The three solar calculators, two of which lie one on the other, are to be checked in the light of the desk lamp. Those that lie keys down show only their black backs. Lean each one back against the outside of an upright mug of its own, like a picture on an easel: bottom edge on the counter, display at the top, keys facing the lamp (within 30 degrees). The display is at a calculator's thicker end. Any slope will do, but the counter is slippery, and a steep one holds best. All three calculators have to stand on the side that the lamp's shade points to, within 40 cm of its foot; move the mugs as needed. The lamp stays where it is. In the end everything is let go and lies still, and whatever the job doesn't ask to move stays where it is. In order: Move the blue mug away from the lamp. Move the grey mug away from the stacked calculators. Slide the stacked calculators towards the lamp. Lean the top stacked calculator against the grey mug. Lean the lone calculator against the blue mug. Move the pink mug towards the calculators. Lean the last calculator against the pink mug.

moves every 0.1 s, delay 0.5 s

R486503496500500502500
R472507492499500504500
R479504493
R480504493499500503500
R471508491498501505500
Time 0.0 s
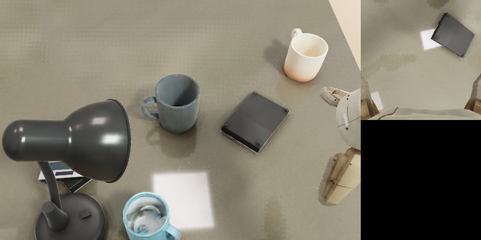C554 R557626326480593530483527405164e571591216

R466509489498501505500
R479505492
R479505492499500503486
R472508491498500505486
R467509489498500505493
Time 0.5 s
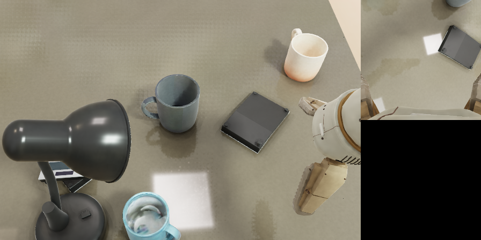C554 R546629323475593528481524405164e570591213

R480505492
R479505492499500503490
R471508491498501505490
R466510489498501505494
R480506493
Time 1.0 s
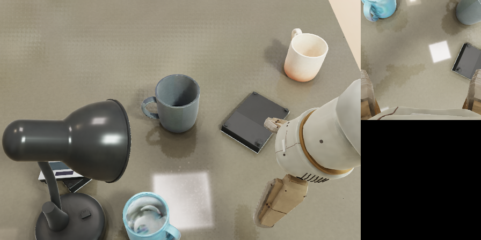C554 R532634318468591525478519404151e568590210

R480506492499500503492
R471508491498500504492
R469509489498500504495
R478506493499500503500
R483505494499500503500
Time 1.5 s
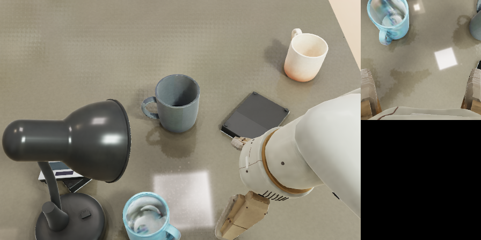C554 R519638313462590523476514404141e567589208

R483505495499500503500
R484505495499501502500
R487504495
R489503496499500502500
R490502497
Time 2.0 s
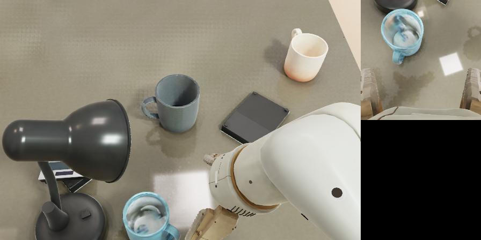C554 R507641309456588521475510404133e565589206

R492502498
R494502498
R495501498500500501500
R494501498
R494501498
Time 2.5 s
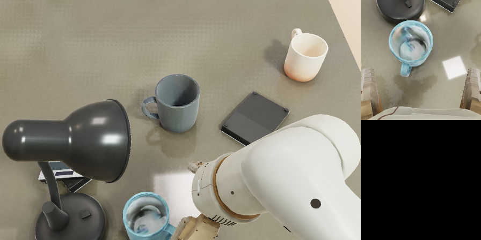C554 R501644307453586520473507404133e565589206

R495501498
R497501499
hold
hold
hold
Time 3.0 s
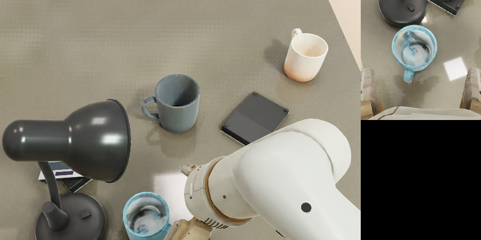C554 R498644306452586519473507404133e565589206

R487505497499500503500
R476511494498500505500
R484508494498500503500
R487507497498500503500
R483508498498501504500
R485508498498500503500
R489506500
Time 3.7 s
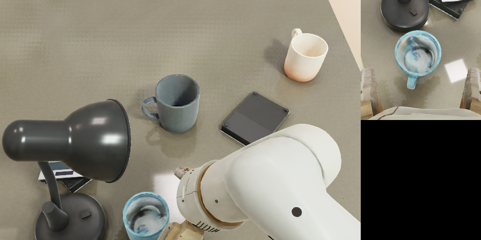C554 R493646305450585519473505404133e564589206

R491506502499500502500
R495505501499500501460
R499503500499500501460
R499501500500500500460
R500502500500500500460
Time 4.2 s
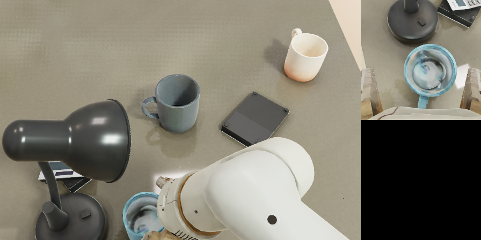C554 R486649303446582517472501404133e564589207

R500502499500500500460
R500502499499500500460
R503492499499501500460
R505483498500502500460
R503485501
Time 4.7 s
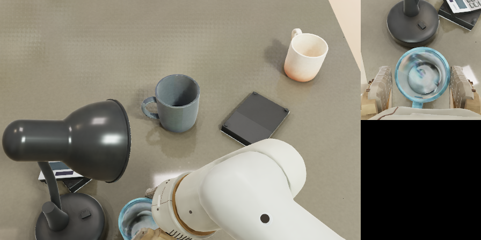C554 R484651304445582517472500404085e564589209

R501491501
R501496502
R501496502
R501496502
R501496502
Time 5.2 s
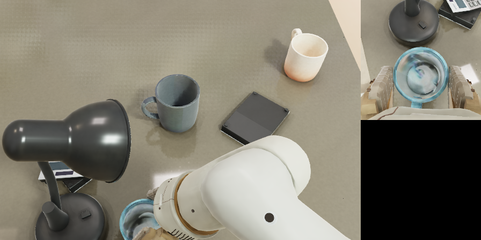C554 R485648303445582516471500404082e564589208

R500496501
R500498501
hold
hold
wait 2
R510493499500502500490
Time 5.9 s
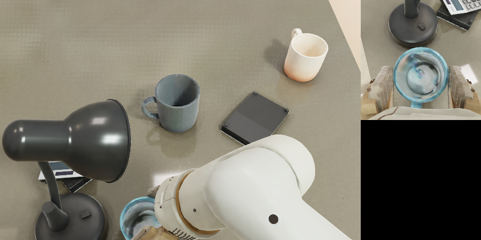C554 R485647303445582517470500405082e564589207

R520487498500503500490
R530489498500504499490
R534493499500504499490
R535495499500503500490
R534497498500503500490
R535499498499504500490
R535499498499504500490
R535500498500504500490
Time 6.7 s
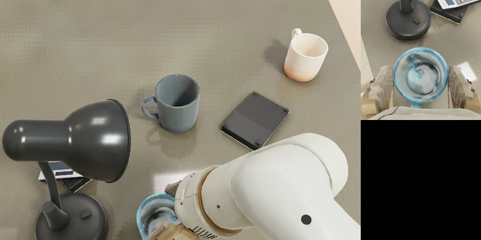C554 R494643303446582520466500406082e563589202

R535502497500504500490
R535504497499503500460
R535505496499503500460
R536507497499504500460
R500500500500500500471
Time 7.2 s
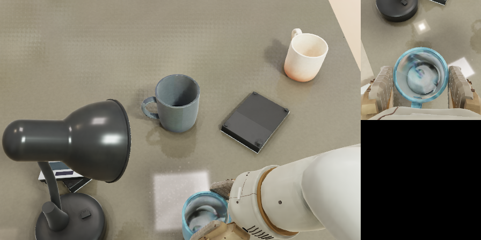C554 R512641303447582523460500408081e563589195

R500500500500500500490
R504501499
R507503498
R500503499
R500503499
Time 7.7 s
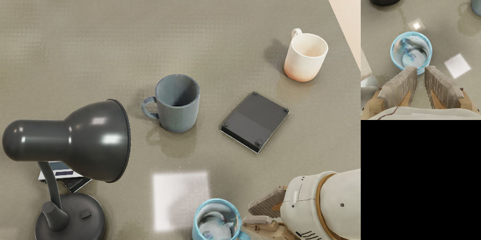C554 R528641303448581527455501411005e562589190

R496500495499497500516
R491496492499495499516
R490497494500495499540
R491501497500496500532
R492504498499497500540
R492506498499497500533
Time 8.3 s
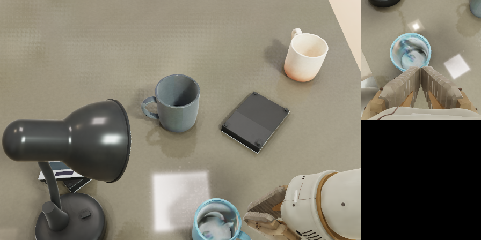C554 R528641303448581527455501411002e562589190

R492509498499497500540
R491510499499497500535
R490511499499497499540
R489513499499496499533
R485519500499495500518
